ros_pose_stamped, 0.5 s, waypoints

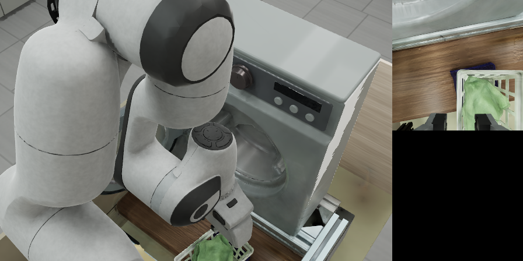R 281 -35 134, 0 -1 -100, -19 -98 0, 26. Camera -131 -328 1041, 50 40 -77, 62 -78 0
pose: {position: {x: 0.2810, y: -0.0353, z: 0.1336}, orientation: {x: 0.996, y: -0.094, z: 0.000, w: 0.003}}
gripper: {position: 0.0260}

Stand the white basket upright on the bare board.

pose: {position: {x: 0.3034, y: -0.0403, z: 0.0877}, orientation: {x: 0.995, y: -0.098, z: -0.002, w: 0.003}}
gripper: {position: 0.0268}
